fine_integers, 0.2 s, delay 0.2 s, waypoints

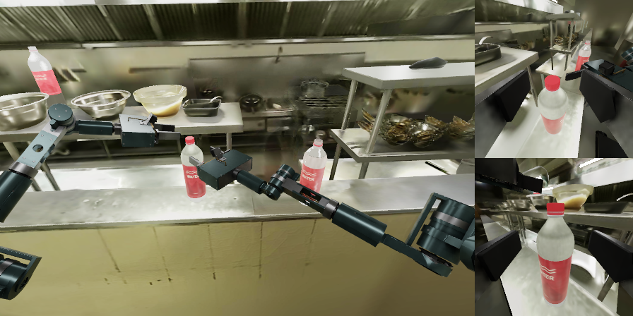R 754 114 230, 69 72 0, 72 -69 -1, 80. L 777 207 308, 44 -86 -26, -89 -45 0, 58. Base. Head 0 31. Camera 98 0 615, 86 0 -52, -1 -100 -1
75442,11371,22999,-17412,-7406,-17434,8000,77683,20713,30771,17843,-10956,13615,5751,0,0,0,-1,5482

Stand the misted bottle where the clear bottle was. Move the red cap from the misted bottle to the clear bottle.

79856,15181,22240,-17398,-7477,-17471,8000,79272,18316,29012,17868,-11006,13659,5610,-12,-4,3,0,5468
